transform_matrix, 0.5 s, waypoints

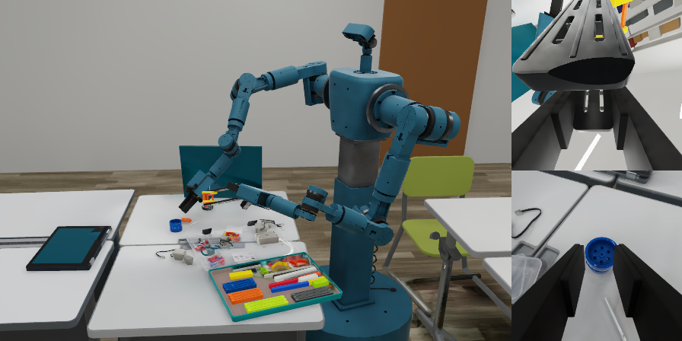R 702 -110 89, 73 11 -67, 15 -99 -1, 24. L 578 148 257, 51 -86 7, 75 48 45, 24. Camera 1036 1614 876, -32 -88 -34, -94 34 0
right matrix: 0.664 0.149 0.733 0.702 0.096 -0.989 0.114 -0.110 0.742 -0.006 -0.671 0.089; gripper: 0.024
left matrix: 0.421 0.749 0.512 0.578 0.184 0.482 -0.857 0.148 -0.888 0.455 0.065 0.257; gripper: 0.024

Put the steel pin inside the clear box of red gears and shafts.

left matrix: 0.857 0.062 0.512 0.578 0.504 0.111 -0.857 0.148 -0.110 0.992 0.064 0.255; gripper: 0.000
